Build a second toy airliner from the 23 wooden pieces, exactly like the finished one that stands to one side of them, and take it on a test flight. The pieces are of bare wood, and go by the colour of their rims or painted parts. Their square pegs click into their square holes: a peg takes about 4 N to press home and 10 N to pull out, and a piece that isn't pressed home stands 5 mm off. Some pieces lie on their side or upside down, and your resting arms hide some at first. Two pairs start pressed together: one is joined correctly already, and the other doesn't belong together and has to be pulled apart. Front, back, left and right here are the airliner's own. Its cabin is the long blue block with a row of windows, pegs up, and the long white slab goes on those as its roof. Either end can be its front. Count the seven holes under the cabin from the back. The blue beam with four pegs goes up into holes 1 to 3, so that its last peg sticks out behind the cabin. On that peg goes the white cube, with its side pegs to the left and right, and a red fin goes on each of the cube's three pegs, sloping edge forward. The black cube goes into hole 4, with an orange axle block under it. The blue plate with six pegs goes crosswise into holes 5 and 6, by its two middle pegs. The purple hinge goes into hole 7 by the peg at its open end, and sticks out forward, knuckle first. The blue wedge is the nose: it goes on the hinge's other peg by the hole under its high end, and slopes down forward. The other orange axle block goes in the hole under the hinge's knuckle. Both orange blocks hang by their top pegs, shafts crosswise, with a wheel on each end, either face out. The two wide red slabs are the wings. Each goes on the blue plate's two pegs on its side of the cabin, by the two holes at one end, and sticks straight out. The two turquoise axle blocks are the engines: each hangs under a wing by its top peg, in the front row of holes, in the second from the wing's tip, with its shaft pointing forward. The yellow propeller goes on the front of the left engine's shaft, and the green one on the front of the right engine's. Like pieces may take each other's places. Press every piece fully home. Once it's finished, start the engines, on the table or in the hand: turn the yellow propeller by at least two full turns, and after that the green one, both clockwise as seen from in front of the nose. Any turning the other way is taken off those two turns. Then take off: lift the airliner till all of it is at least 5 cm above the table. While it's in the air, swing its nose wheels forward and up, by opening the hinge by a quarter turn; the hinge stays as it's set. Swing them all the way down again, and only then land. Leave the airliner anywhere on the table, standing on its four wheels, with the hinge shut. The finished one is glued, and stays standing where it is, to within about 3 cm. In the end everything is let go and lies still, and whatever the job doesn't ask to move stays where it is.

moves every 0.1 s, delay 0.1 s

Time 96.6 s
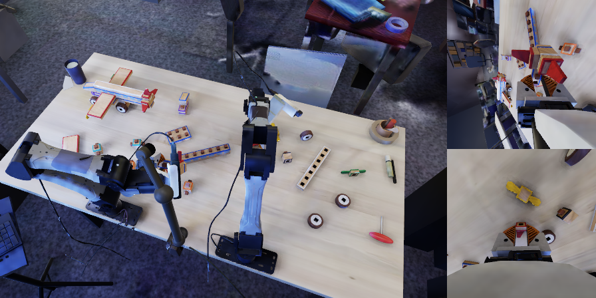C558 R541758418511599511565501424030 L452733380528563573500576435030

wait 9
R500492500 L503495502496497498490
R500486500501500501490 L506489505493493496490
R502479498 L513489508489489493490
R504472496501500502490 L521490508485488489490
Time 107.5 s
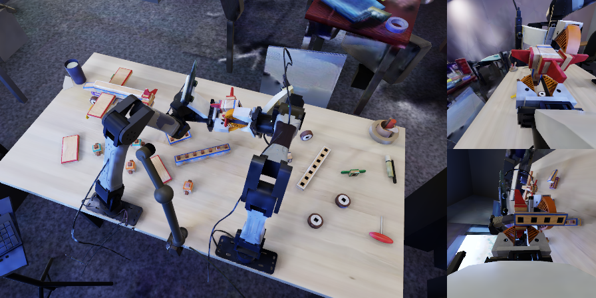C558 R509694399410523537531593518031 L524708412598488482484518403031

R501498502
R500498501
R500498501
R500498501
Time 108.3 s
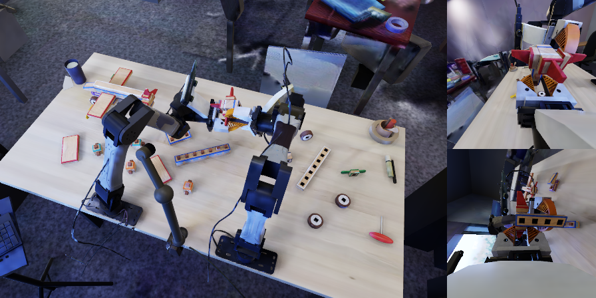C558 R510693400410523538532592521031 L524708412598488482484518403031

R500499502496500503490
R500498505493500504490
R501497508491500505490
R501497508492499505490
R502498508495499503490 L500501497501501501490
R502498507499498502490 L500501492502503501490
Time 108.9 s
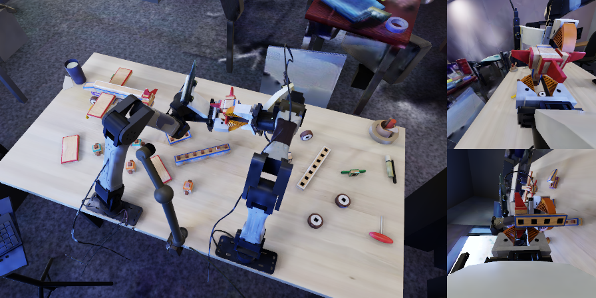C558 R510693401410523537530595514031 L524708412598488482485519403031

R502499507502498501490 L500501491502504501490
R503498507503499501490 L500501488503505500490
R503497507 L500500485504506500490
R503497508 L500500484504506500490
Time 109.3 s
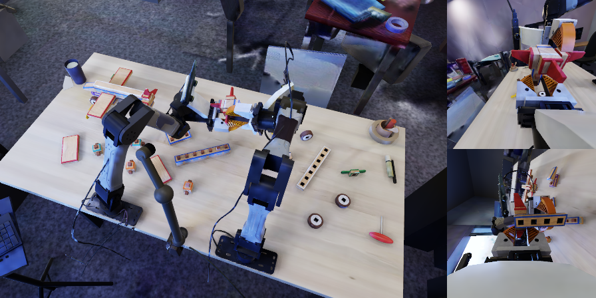C558 R510693401409523535529595512031 L524708412598488483485518403031

R502496509503502501490 L500500481505507500490
R502496510505504501490 L500500478506509500490
R502496510505504501490 L500500477506509500490
R503495510509503500490 L500499474507510499490
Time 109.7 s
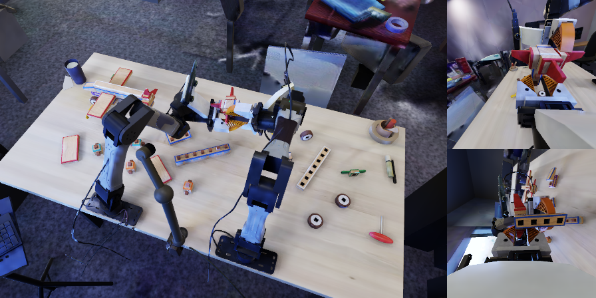C558 R510693401410523537529595511031 L524708412598489482484518403031

R504494512512502500490 L500498472508511499490
R504494512513501499490 L500498472508511498490
R504494512513497498490 L500498472508511498490
R505494511513494497490 L500498472508511499490
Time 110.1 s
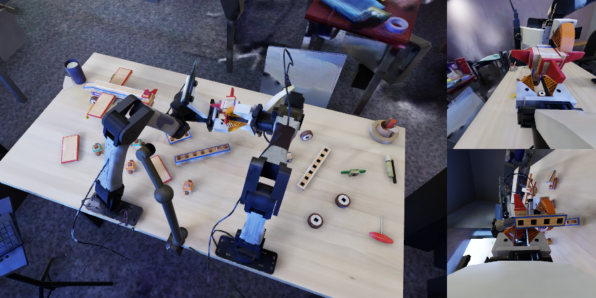C558 R510693401411522540529595513031 L524708412598489481484519403031

R506494511510493498490 L500499470508511499490
R506493511508493498490 L500500467509513499490
R506493509508495499490 L500499464509514499490
R505492509508498500490 L500499459510516498490
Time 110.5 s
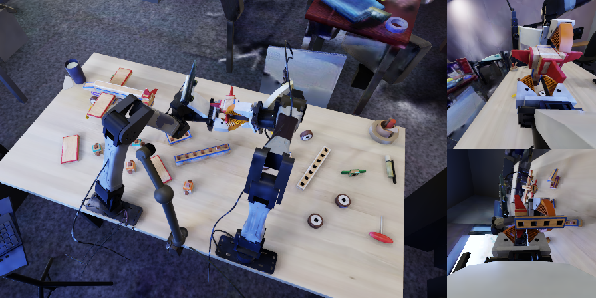C558 R510693402409523534529595514031 L524708413598489483485518403031

R505491509507501501490 L500500455511518498490
R505491510506502501490 L500501455511518499490
R505492511507505501490 L499500455511518499490
R504492511509508502490 L499500455511518499490
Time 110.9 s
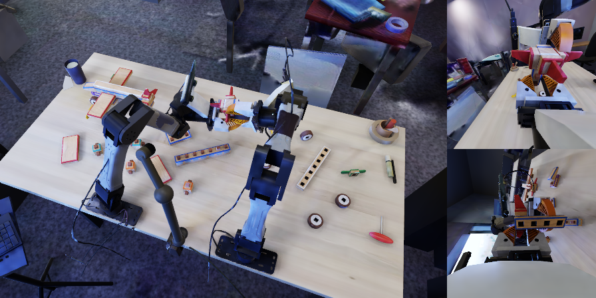C558 R510693402409524533529595514031 L524708413598488483486518403031

R505491512513507501490 L499500452513519498490
R507490515516505500490 L499499451513519498490
R508490519515502500490 L500499455512517498490
R509490519516498499490 L500499455512517498490
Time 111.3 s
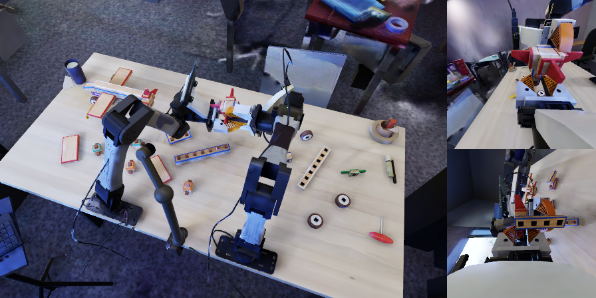C558 R509693401411522539529595514031 L524708411597489480482519404031

R510490518517495497490 L500499455512517497490
R510488518515493497490 L499498452513518497490
R500500500500500500490 L500500500500500500490
R500500500500500500490 L500500500500500500490
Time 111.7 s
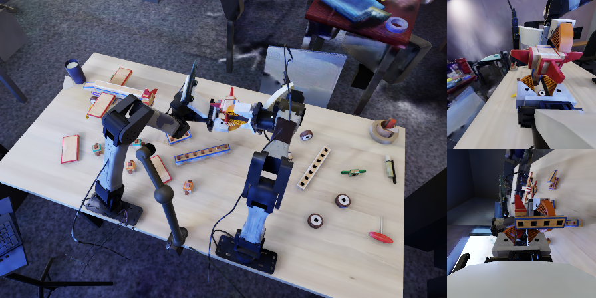C558 R510693402410522536529595514031 L524709413598489482485518403030

L500500496
R502499504
R502499505
R502499505
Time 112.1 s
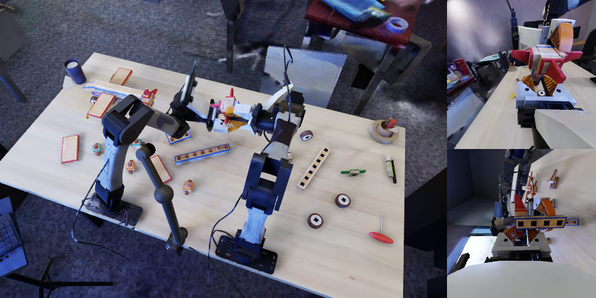C558 R509693401410522537529595514031 L523708411597489480483519403030

R501501504499500500522
R501503502498500500522
R506502500498500500519
R512502497
R516502495501499500500
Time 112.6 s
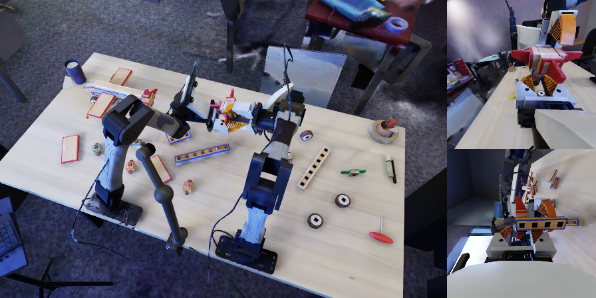C558 R510692402410522537530594515051 L524708411597489479482520404030

R518503492504499501500
R517508489507500499500
R516509488509500497500
R519514485506502492500
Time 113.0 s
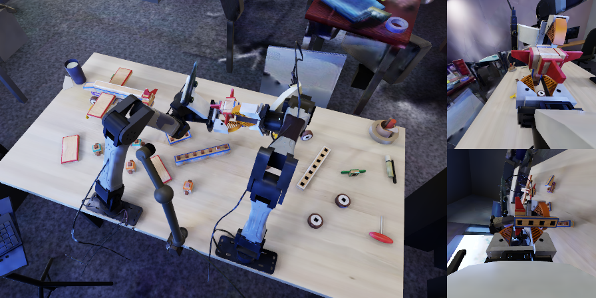C558 R516693401411523539533592522051 L524708411597489480482520404030

R522522481501503489500
R524528475495504486500 L501508498499499505490
R523528471493504483500 L501515494498498510490
R521527467491504483500 L502523489498498516490
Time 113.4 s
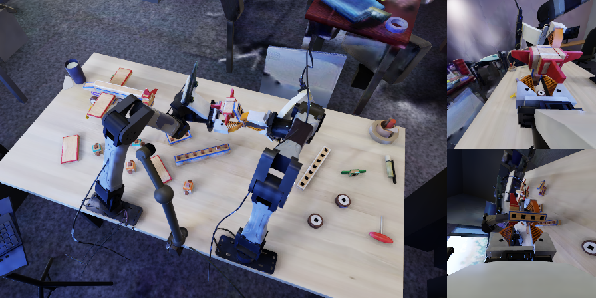C558 R524698398415530544543587524051 L524710411598491480482519403031

R520528466489504483500 L501524484498498519490
R521530465488504484500 L500524482500498521490
R521531464486505485500 L498529480501499523490
R519531462485505486500 L495536478501499526490
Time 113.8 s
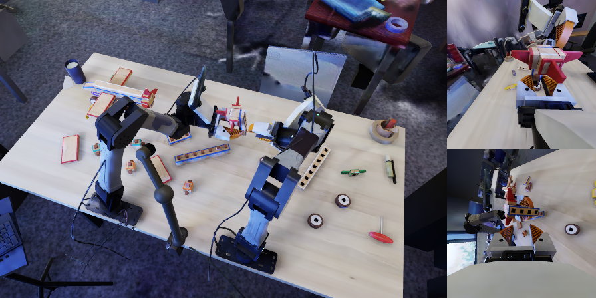C558 R532703390425546547558580516051 L525717407598508482481513403031

R518530461484506487500 L493539476501500528490
R518529461483507488500 L491536475503502529490
R518529461482508490500 L490530475504503528490
R520527465480511494500 L488523476506504527490
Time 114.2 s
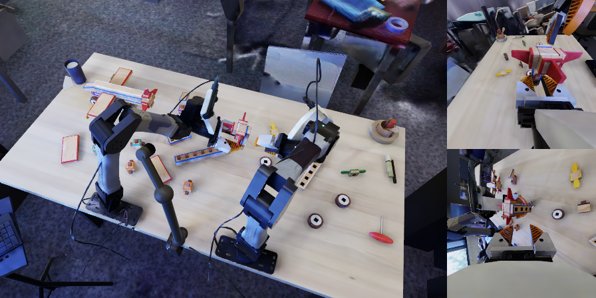C558 R538710380435560547569572503051 L525731400592535482478507403031

R522526468479514497500 L485520475507505526490
R524520485482514502500 L482518475508507526490
R525514500486512505500 L480516476508508526490
R526511513491508507500 L479513477509508526490
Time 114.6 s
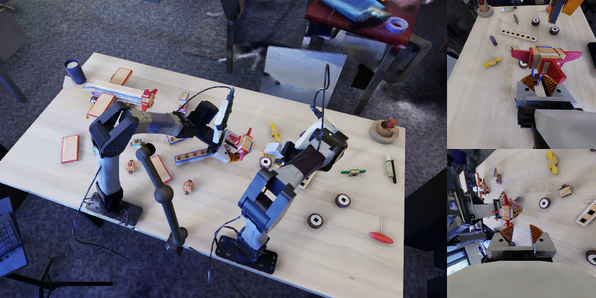C558 R546715374444569546571568484051 L522740392578559481472506404031

R530509521495505507500 L478512477509509526490
R531510521498503505500 L476512478509510526490
R529509521500501505500 L474513479508510526490
R528509520502500504500 L473515481508510527490
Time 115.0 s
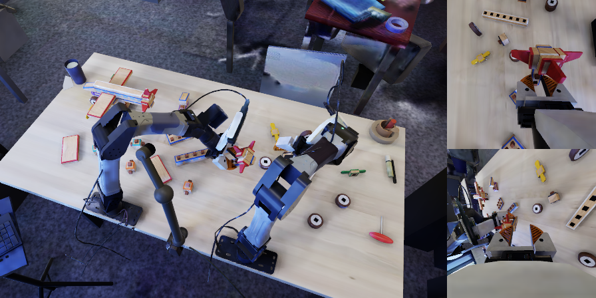C558 R556718381444569546568570479051 L518743386560578483462509408031

R528510519504499503500 L471519482508510528490
R528513517504498502500 L471518483508511528490
R528515515504497502500 L470515484509511527490
R529518514504497501500 L472512486510512526490
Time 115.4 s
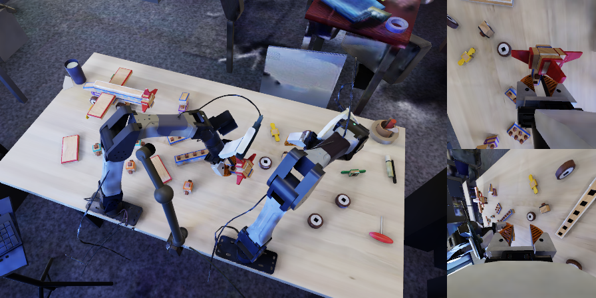C558 R566721388444567548569570482051 L514747381538591487451508413031

R528520511504497501500 L472510487510512526490
R528522507504496500500 L474509489511512526490
R529523506504496499500 L474509491512512526490
R518517503502497500500 L476506494508508520490
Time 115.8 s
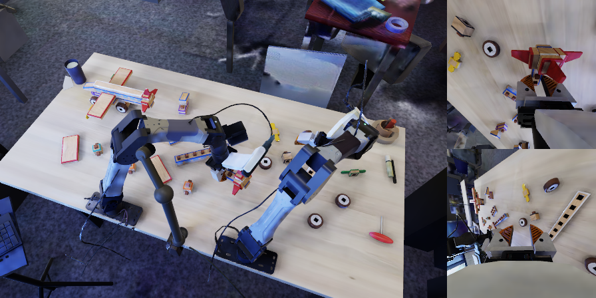C558 R577727393445567550572568488051 L510750378517598496439507421031

R515517500501497500500 L478506495508508519490
R513516498501496500500 L480505497508507517490
R516518498501496500500 L484505497508508516490
R511517495499498502500 L485504495505506513490
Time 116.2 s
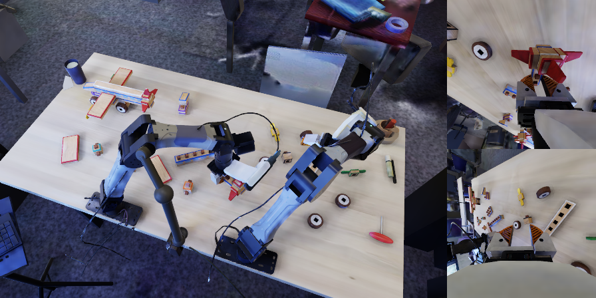C558 R583731395446567551575565493051 L508752377503600506432506427031

R507517493497498503500 L485506496503504511490
R505515493497498502500 L486507498501502509490
R505514493497498502500 L488508498501502508490
R505516492496498502500 L489510497500502508490
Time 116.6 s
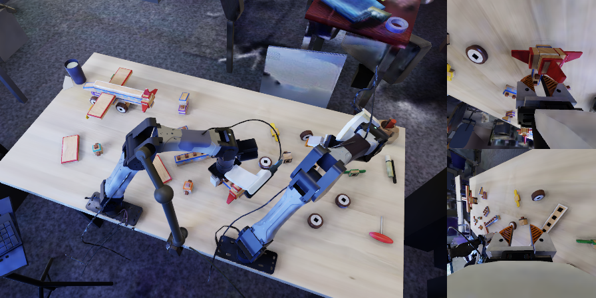C558 R587733396447567552577564496051 L507754376497599510429505430031

R505517491496498502500 L490510496500502507490
R505517491495499503500 L490510495500502507490
R504517490495499503500 L491509496500502506490
R503515490495499503500 L490509495499502506490
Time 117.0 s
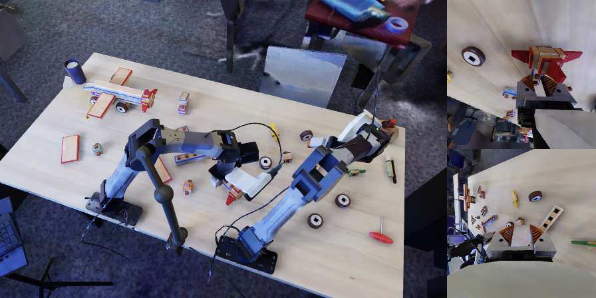C558 R590735396447567552578563498051 L507757376495599512428505431031

R500513490495499503500 L489508496499501506490
R498512491495499504500 L488506496498501506490
R497511491495499504500 L487506496498501506490
R497511491495499504500 L487506495498501507490
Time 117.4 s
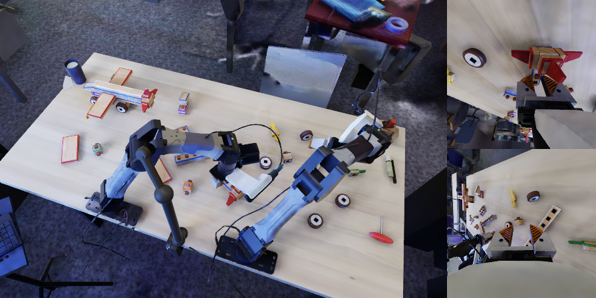C558 R591736396448568552579562498051 L507757376496599513427506432031

R496511491494500504500 L487506495498501507490
R497510492495500504500 L487505495498500506490
R497506494496500503500 L489502496498500505490
R498503496 L493500497
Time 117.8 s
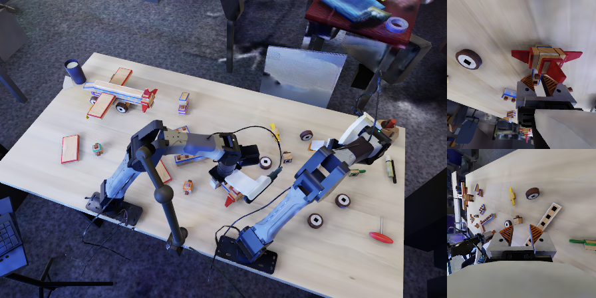C558 R590738394446568549577564496051 L505759376492599512427503432031

R499500498 L496499498
hold
hold
hold
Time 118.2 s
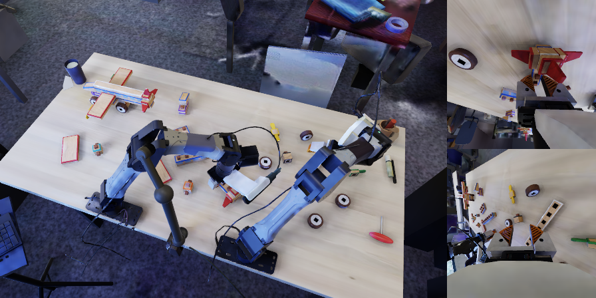C558 R590739393445568548576565495051 L504759375489599512427500432031

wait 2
L502500500500500499521
L502500500500500499521
L502500500500500499519
hold
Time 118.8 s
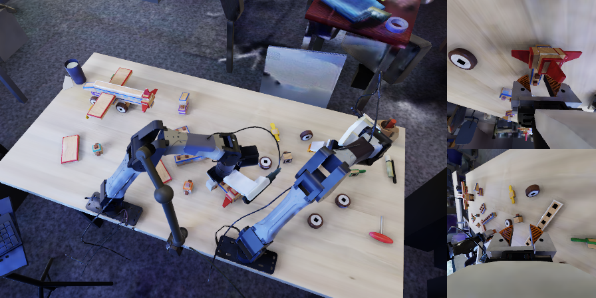C558 R590739393445568548576565495051 L504759375489599512427500432049

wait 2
R501501504500501495506 L502489499
R502502507499502490506 L503478497
R503505509497504484500 L496470506503500501500
R506502510495506480500 L488466515506499502500
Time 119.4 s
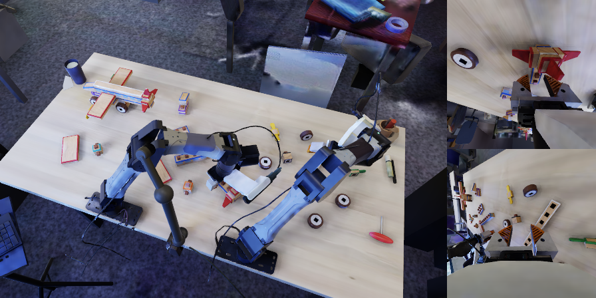C558 R591741393447570548578563493056 L504757375490599512426501432050

R509498514495508476500 L476470523509498505500
R513499516495510474500 L470469529511498505500
R517503514495514475500 L468471533513500505500
R521506513495516476500 L464476535514501505500
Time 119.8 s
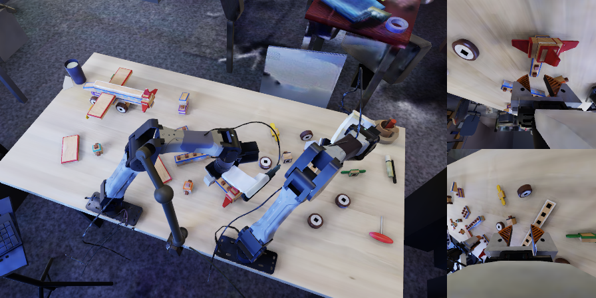C558 R590744395464582544587547485056 L501751379486598517426502432050

R520502511498513481500 L472483526511502504500
R521500511499514481500 L483487517508501503500
R521499511500516480500 L494488512505501500500
R520498510500519478500 L496489509504500499500
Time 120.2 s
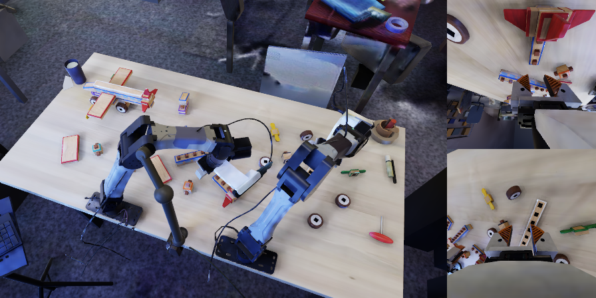C558 R593748396481589541590532472056 L494749384482595525425503434050

R521496512502520477500 L496489508503500499500
R525495512504522476500 L496490508503499499500
R527494511505523476500 L497490507
R525490511506518481500 L497493505
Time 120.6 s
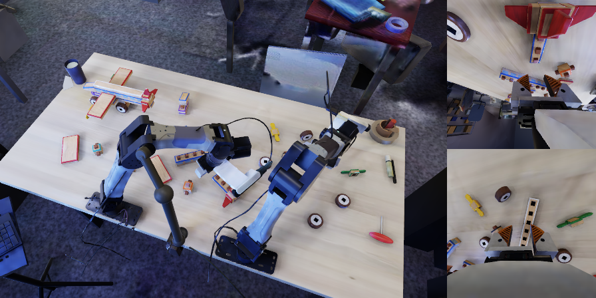C558 R595753395502593538589516456056 L493747385482595527425505434050

R523489512506514484500 L497496502
R521488513507511486500 L498499500
R516490511507509487500 L498500499
R512493510506508489500
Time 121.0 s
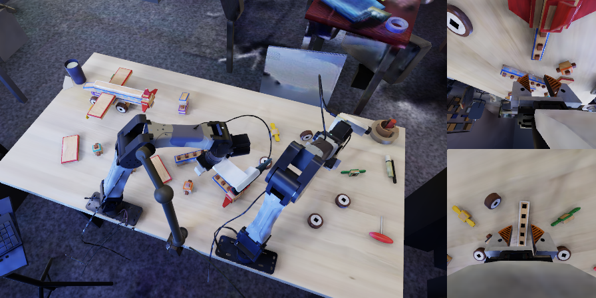C558 R599755396516592537584507446056 L493746386483594528425506434050

R511492511506508489500
R512489512507507489500
R510488511507505490500
R508487510506504491500
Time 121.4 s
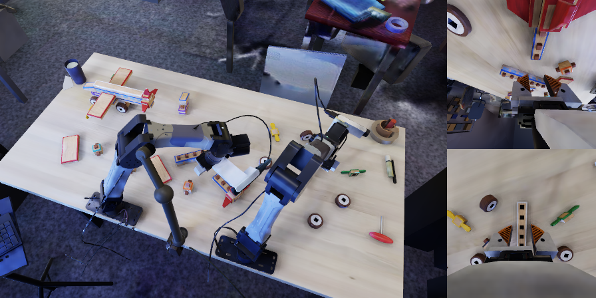C558 R600757396521591536581504442056 L493746386482594528425506434050

R508485510506503492500
R507484510506502493500
R506484510506502493500
R505485509505502493500
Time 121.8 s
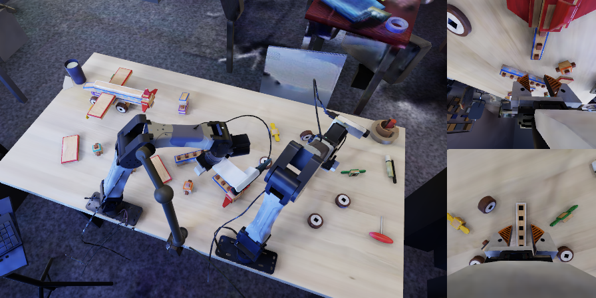C558 R601757396523590536580503440056 L493746386482594528425506434050

R505485508505501494500
R504488507504501495500
R504493504503501497500
R502499501
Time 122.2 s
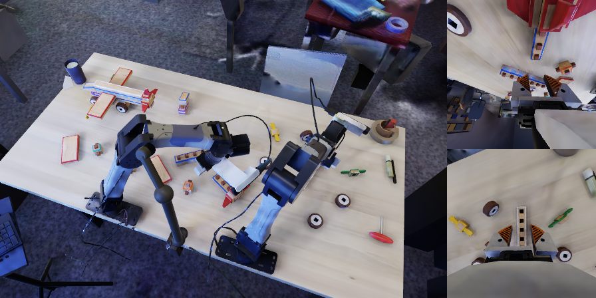C558 R602754399529587540580502440056 L493746386482594528425506434050

R500502500
R499502499
R499502499
R499502499
R499502499
R499502499
R499502499
R499502499
R499502499
R499502499
R499502500
R499502500
R499502499
R499502500
R499502500
R500507500
R501510501499500501500
R501512502
R502515503
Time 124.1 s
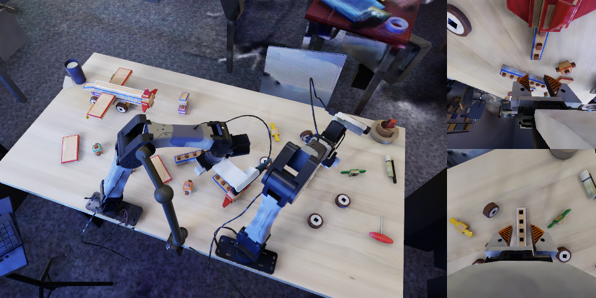C558 R602754399529587540579501439056 L493746386482594528425506434050

R503515504499500501500
R505513506
R506511508
R506507509
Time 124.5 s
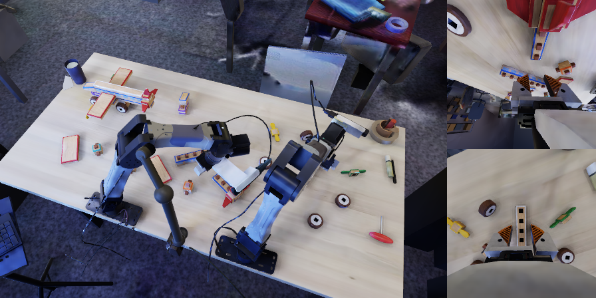C558 R602758398527588538579502439056 L493746386482594528425506434050

R507502509
R507498509502499498500
R506497509502499498500
R506498508
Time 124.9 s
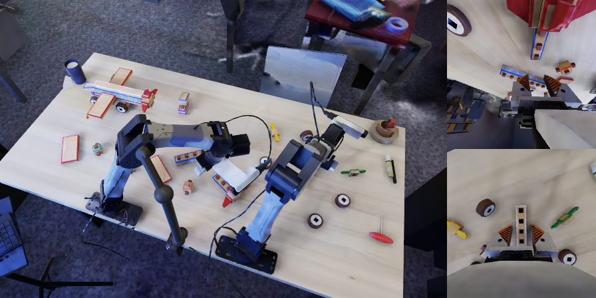C558 R602760398527589537579502439056 L493746386482594528425506434050

R506498508
R506498507
R504498505
R502498503
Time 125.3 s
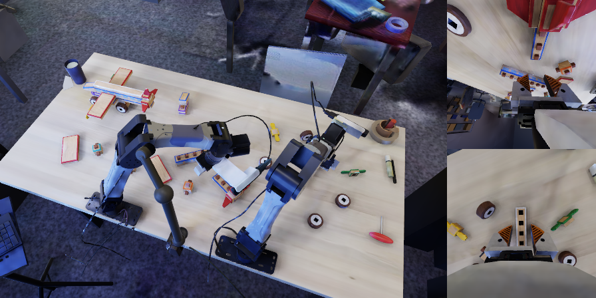C558 R603760400528588538579501439056 L493746386482594528425506434050

R501499502
hold
hold
hold
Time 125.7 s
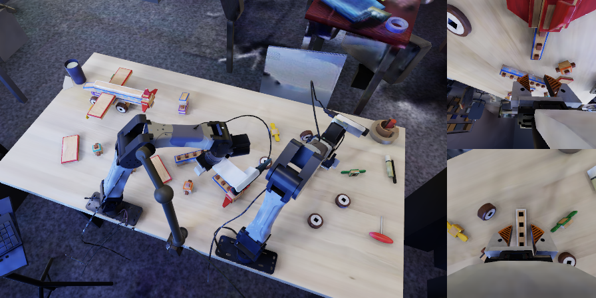C558 R604759400528588539580501439056 L493746386482594528425506434050

hold
hold
R500500499500500500460
R500500499500500500460
R500500499500501500462
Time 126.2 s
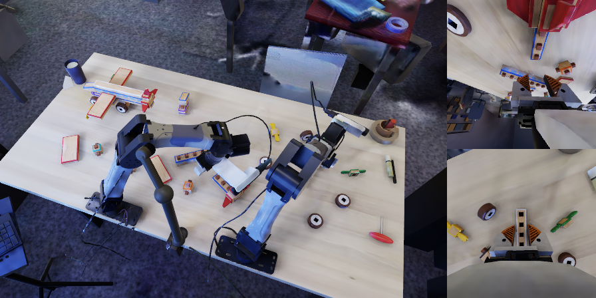C558 R604759400528588539580501440035 L493746386482594528425506434050

R500500499500501500470
R500500499500501500470
R499500499500500500470
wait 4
R498489500 L500493499500500499500
R497477500500499501490 L500486498499500498500
R486470501502498507490 L498479494498500495500
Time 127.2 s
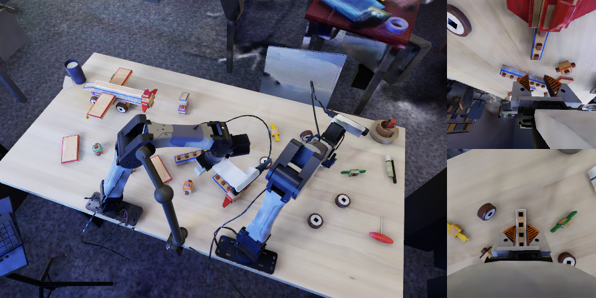C558 R604759400528588539580501440031 L492746386482594528425505434050

R475464503505496513490 L497472491497500493500
R466464504507496517490 L496467488496499488500
R460466503508496520490 L493469484494499486500
R457471501507497522490 L492476482492499483507
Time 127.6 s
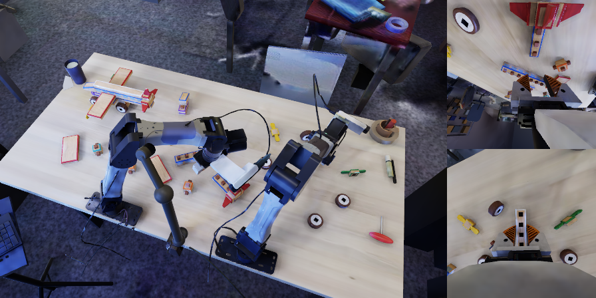C558 R598754401518589541581511442031 L492739384490596526426510433050

R455475499507498523490 L497482483491498479507
R454475498506499524490 L505486486491498476500
R454474498506500524490 L512487489491498473500
R453473497505501524490 L520489492492499471500
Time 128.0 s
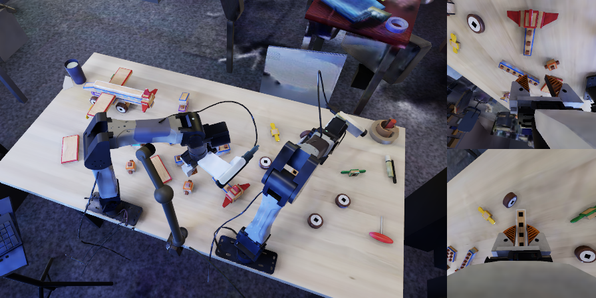C558 R586750401499589545578529444031 L487733379506598518430517431056

R452473497505502524490 L525489494493500469500
R451473496504502524490 L530488497494500468500
R449474495503502525490 L534486499495501467500
R448477492501502526490 L538484502496501466500
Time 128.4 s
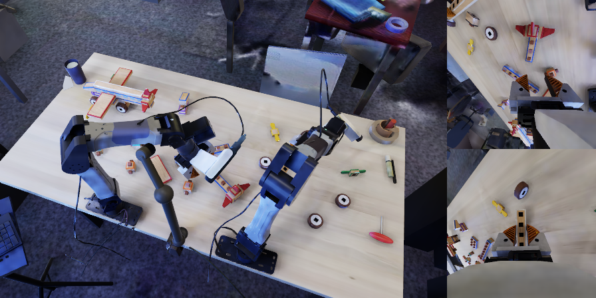C558 R576745401483586549569546444031 L489732376529595511437528428056

R447480489500503528490 L540482504496501466500
R446481487498503528490 L542478507497501465500
R446480486497504529490 L542475509498501464500
R446478487497504529490 L542472510499501463500
